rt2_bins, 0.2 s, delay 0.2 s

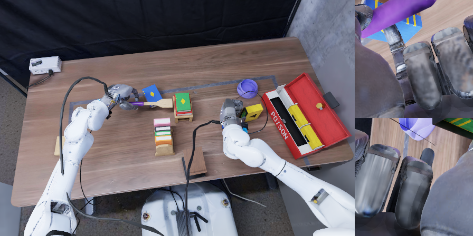R 551 -287 92, 26 -85 -46, -96 -28 -3, 52, tips -57 -134 241, -54 -196 241, -25 -147 137, -3 -149 134, 15 -155 126. L 662 162 108, -2 -22 -98, 100 -3 -1, 15, tips -67 155 224, -70 181 226, -35 153 129, -16 156 127, 5 164 120. Camera 117 77 1038, 43 -8 -90, -18 -98 0

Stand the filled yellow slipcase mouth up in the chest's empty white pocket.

0 127 123 119 107 125 116 106 128 128 128 128 128 128 128 128 128 128 128 128 128 128 128 128 128 128 128 128 128 255 128 128 128 128 128 128 128 128 128 128 128 128 128 128 128
